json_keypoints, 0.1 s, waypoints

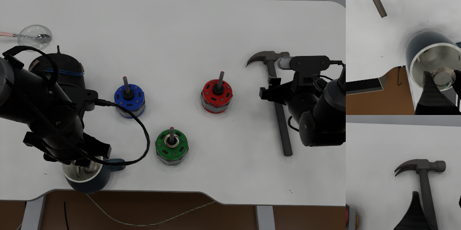R 414 -262 73, 84 4 -54, 4 -100 0, 54. L 202 169 110, -1 1 -100, -15 -99 0, 31. Camera 4 -7 685, 45 0 -89, 1 -100 1
{"right": {"points": [313.0, -266.8, 137.7, 412.2, -225.5, 72.6, 415.3, -299.5, 72.5]}, "left": {"points": [203.6, 168.7, 230.0, 198.1, 144.2, 109.9, 205.8, 194.5, 110.1]}}

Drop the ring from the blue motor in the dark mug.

{"right": {"points": [313.3, -268.3, 138.3, 411.7, -225.5, 72.7, 415.4, -300.2, 72.2]}, "left": {"points": [202.8, 167.0, 232.0, 199.2, 147.3, 112.0, 205.5, 186.6, 112.0]}}
